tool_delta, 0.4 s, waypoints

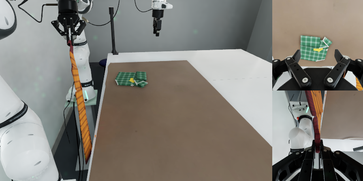R -263 171 696, 7 85 -52, 99 0 14, 12. L 135 253 1225, -4 100 -1, 8 -1 -100, 88. Camera 595, 0 49 87, 100 0 0

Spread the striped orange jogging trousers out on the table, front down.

R514555544500510501488
